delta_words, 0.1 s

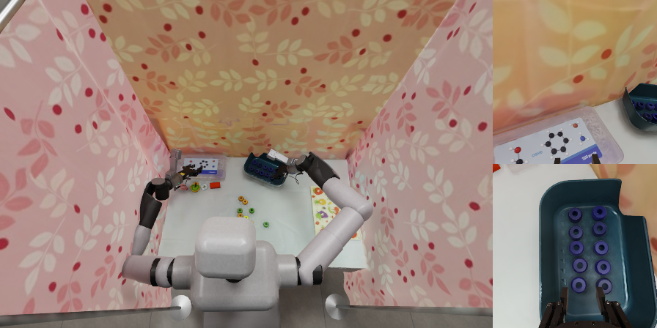R 157 1255 620, -44 87 24, 49 0 87, 36. L -256 1189 620, 46 56 69, 88 -20 -43, 41. Camera 1338, 0 88 47, 100 0 0

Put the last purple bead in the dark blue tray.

R right 49 up 35 near 13 cw 1 open 1 L right 0 tipaway 0 open 1
